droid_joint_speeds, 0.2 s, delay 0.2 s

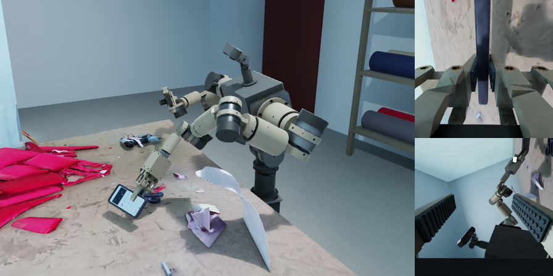R joints 129 -28 51 105 -3 45 -5, 415 -301 286, 30 92 23, -23 31 -92, 72. L joints -47 90 45 -90 -76 63 -32, 689 287 92, 65 29 -70, -61 -35 -71, 13. Base. Head -8 58. Camera 878 1622 808, -31 -89 -34, -94 33 0

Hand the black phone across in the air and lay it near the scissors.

[0.00, 0.00, 0.00, 0.00, 0.00, 0.00, 0.00, 0.05, -0.02, -0.03, 0.02, -0.02, -0.04, -0.05, 0.03, 1.00, 0.000, 0.000, 0.00, 0.00, 0.00]
